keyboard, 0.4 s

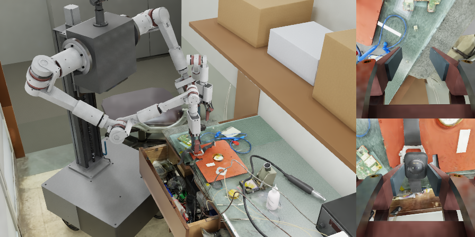R 81 1241 1573, 7 100 2, 25 0 -97, 37. L 125 1199 1771, 1 100 0, -77 0 64, 48. Camera 1292, 0 56 83, 100 0 0

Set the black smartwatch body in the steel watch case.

R> d7 f11 w3 q1 x11
